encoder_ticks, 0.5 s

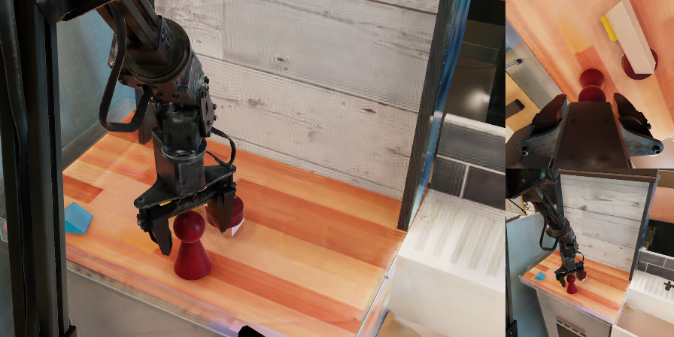R joints 21 20 29 2 40 -43, 272 106 61, -1 0 -100, 89 -46 -1, 55. Camera -124 -192 530, 67 39 -63, 50 -87 0
2285,2278,2374,2073,2508,1556,55

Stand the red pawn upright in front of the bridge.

2328,2128,2315,2059,2701,1608,56
